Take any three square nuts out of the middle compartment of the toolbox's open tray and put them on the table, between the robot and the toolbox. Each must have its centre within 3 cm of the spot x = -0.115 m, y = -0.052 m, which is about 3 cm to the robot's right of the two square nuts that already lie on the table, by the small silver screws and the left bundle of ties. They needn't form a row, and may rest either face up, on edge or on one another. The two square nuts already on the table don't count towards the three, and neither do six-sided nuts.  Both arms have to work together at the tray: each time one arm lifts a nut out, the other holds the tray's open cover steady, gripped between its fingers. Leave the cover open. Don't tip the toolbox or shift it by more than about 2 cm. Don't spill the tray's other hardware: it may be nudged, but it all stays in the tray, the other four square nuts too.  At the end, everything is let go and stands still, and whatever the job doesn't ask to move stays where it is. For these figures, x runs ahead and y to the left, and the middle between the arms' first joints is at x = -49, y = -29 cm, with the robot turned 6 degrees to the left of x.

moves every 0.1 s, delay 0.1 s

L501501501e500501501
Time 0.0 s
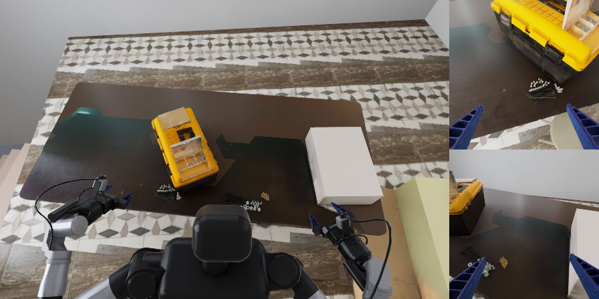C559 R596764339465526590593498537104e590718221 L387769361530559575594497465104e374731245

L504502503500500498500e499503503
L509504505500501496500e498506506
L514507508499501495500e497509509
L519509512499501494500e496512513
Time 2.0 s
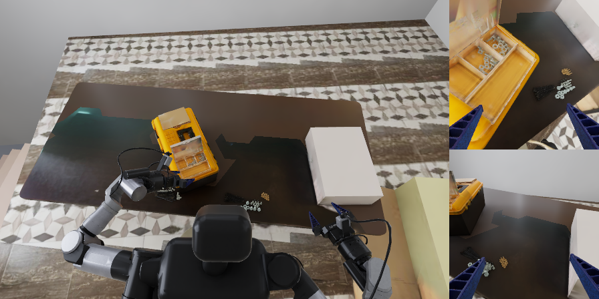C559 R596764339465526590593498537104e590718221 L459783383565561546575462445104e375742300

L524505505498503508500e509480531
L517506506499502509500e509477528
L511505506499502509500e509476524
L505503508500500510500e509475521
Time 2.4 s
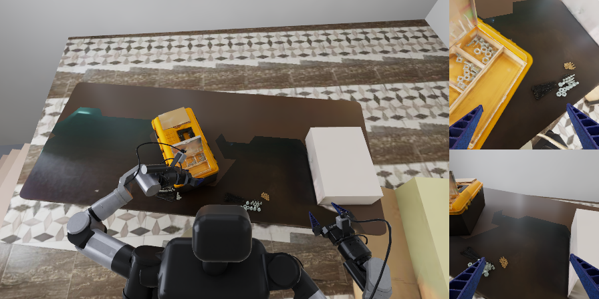C559 R596764339465526590593498537104e590718221 L467784385559569543577470443104e379733312

L500502510501498510500e509474518
L496501510502498510500e508474514
L491499512502497509500e508475511
L489497513503497509500e507476509
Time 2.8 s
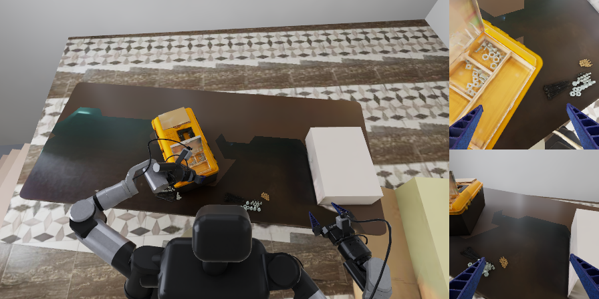C559 R596764339465526590593498537104e590718221 L466784390547575546582482446104e382723318

L487496514503496508500e507477507
L486495512503496507500e506479505
L485494512503496507500e505481503
L487494511503496505500e505484502
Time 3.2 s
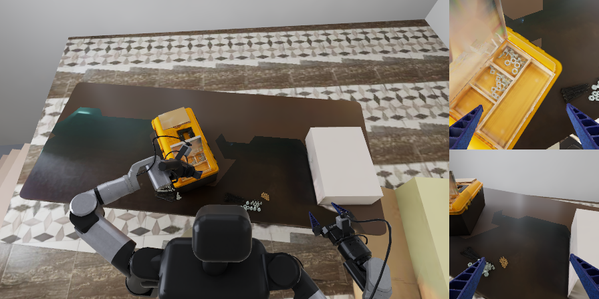C559 R596764339465526590593498537104e590718221 L461782396536577553586493450104e385714320

L487494510503496504500e503487501
L489496507502497504500e503490500
L492497505501498503500e502492500
L494499503e501495500
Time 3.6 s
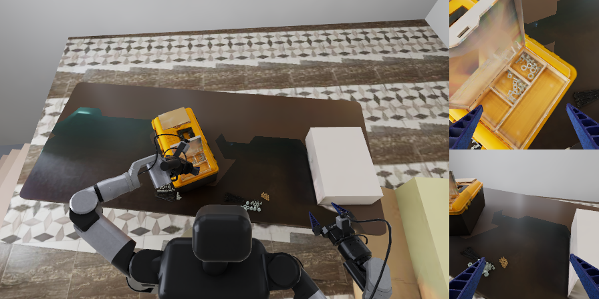C559 R596764339465526590593498537104e590718221 L457780399531576557588499453104e386710321

L496500501e500498499
L498501500
hold
hold
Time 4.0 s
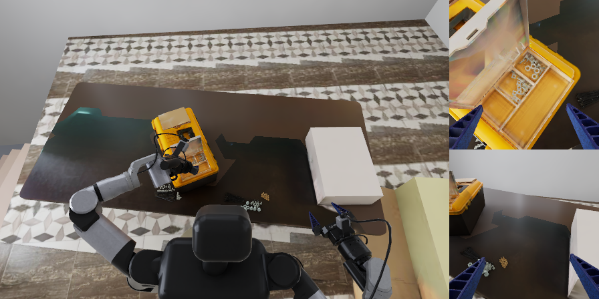C559 R596764339465526590593498537104e591718221 L456779399530577557589500454104e387709321

hold
R490500509500498500460 L500503502500499500460
R480500519499496500460 L500505504501499501460
R464500532499492501460 L501506505501500501460
R454500540499490501467 L501507505500500500460
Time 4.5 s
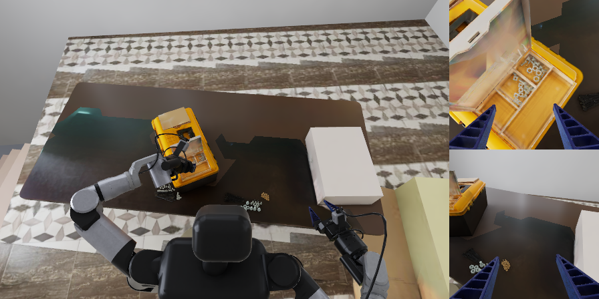C559 R589764347461527588591498541058e596717228 L456780401529576558589501454059e387710322

R449500543498488501479 L501507506500500500460
R450500543498489501492 L501507506500500501470
R451500543499489501500 L500507506500500501486
R451500542499489501500 L500508505
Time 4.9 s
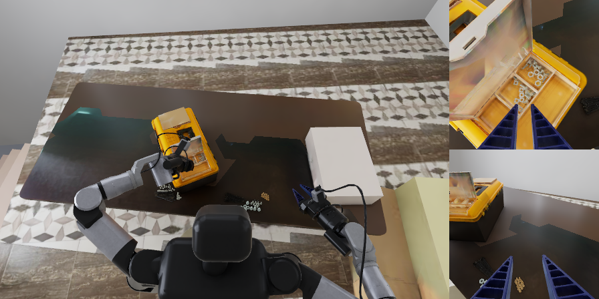C559 R569764366446528580583501556037e609716248 L457782404529576559589501454014e389711323

R453500543498490501500 L500508505501500501500
R453500543498490501500 L501507505
R459501535499491501500 L501507505
R473500524500494499500 L500505503
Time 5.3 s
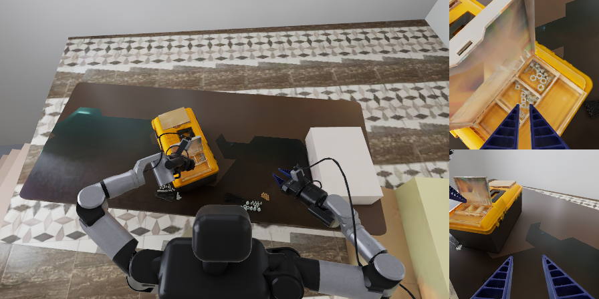C559 R550765383435528570574504567037e615715273 L458784406528575559589502454014e390712325

R480500518500496499500 L500505503
R479500517499496500500 L500504502
R484500513499497500500 L500503500
R477500516500495500500 L500504502
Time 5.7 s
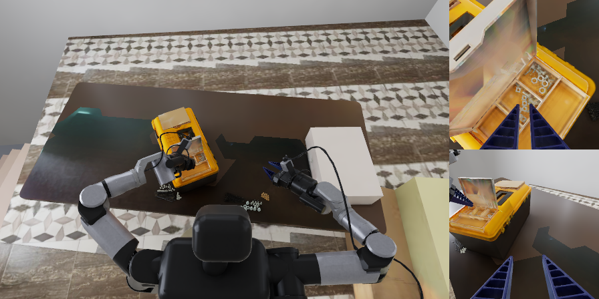C559 R542765390431530566570505571037e614715287 L458785407528575559589503454014e391713326

R475502514500495500500 L500504502
R461501520500493500500 L500505503501499501500
R449504526499491501500 L501507504
R440502528499489501500 L501509504
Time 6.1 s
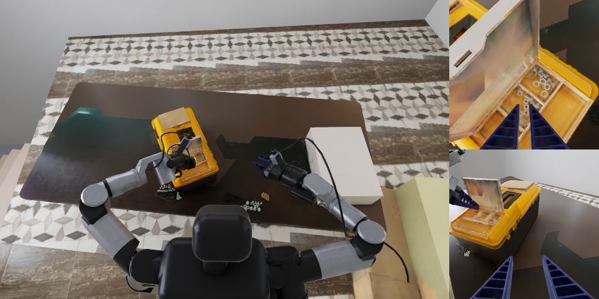C559 R526767398424530558563507578037e609721301 L458786409527575561589504455014e392714327

R442503528499489500500 L500507506
R443503529499490500500 L501506506
R444504529498490501500 L501507505501500501500
R444504529499490501500 L501508504
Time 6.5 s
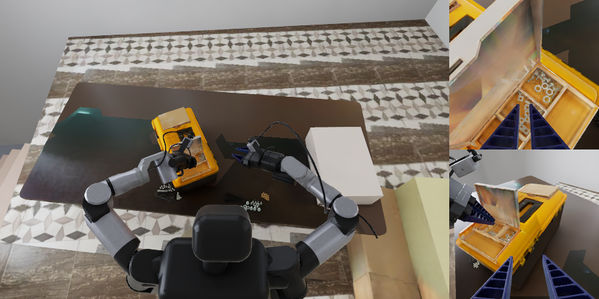C559 R502769410416530544549510587037e594729323 L459788411527574561589505455014e393715328

R445506529499491500500 L501508504
R445508529499492500500 L500507505
R453512525500496500500 L497512504
R461514520 L493516502
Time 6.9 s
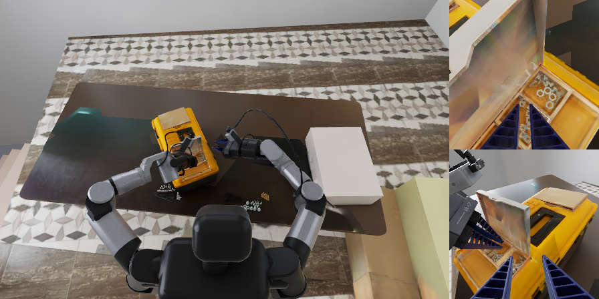C559 R479773421411530533538511592037e571736338 L459791413527574562589505455014e395717329

R472513514 L495517502
R476510510 L501515504
R486507509 L502509502
R490504505 L500504500
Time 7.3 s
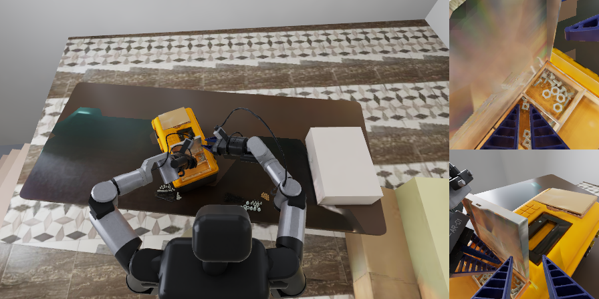C559 R468778425411531534538511592037e556739341 L458796415527574561589505455014e395720330

R497501504
L500502499
L500502499
hold
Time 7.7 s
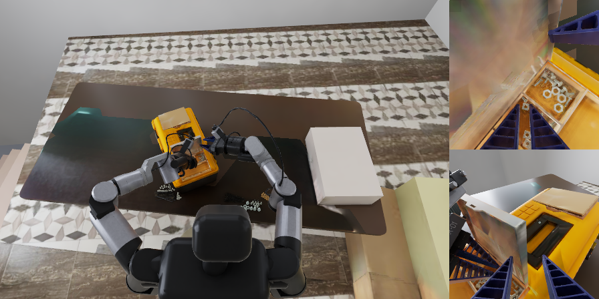C559 R468778427411531534539511591037e552739342 L458796415527574562589505455014e395720330

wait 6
L501502500
L501504500
L501504499
L501503500
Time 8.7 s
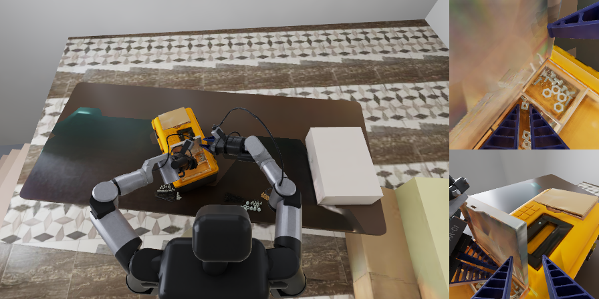C559 R468778427411530534539511591037e552739342 L458798414526574561589505455014e395721330

L501503500
L501503499
L500503499
L500503499
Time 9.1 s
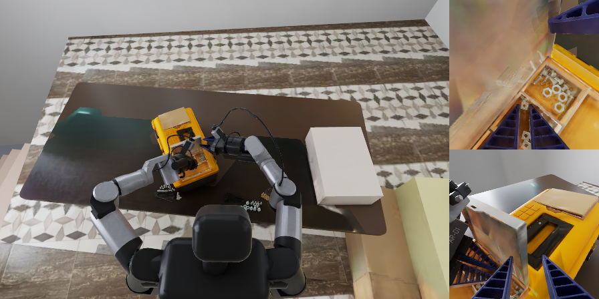C559 R468778427411530534539511591037e552739342 L458798414526574562589505455014e396721331

L500500500
hold
L500500499
L499499499
